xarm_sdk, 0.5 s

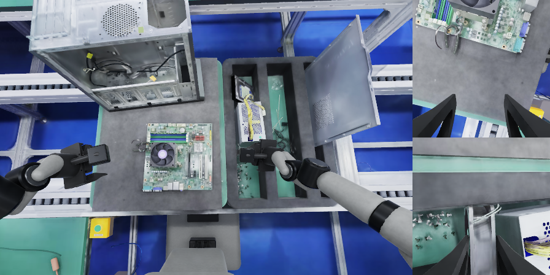R 383 -186 25, 26 48 -84, 96 -8 25, 27. L 323 265 169, 9 -33 -94, -97 -26 0, 49. Base. Camera 260 -39 770, 23 1 -97, -1 -100 -1
right.set_servo_cartesian([382.9, -185.8, 24.7, 163.1, -29.0, 93.3])
right.set_gripper_position(256)
left.set_servo_cartesian([322.8, 265.4, 169.4, 179.8, -19.9, -75.0])
left.set_gripper_position(461)
base.move(0.0, 0.0, 0.0)

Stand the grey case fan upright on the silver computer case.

right.set_servo_cartesian([379.3, -179.6, 138.1, 164.1, -28.7, 92.6])
right.set_gripper_position(153)
left.set_servo_cartesian([322.9, 265.6, 169.2, 179.9, -19.8, -75.0])
left.set_gripper_position(471)
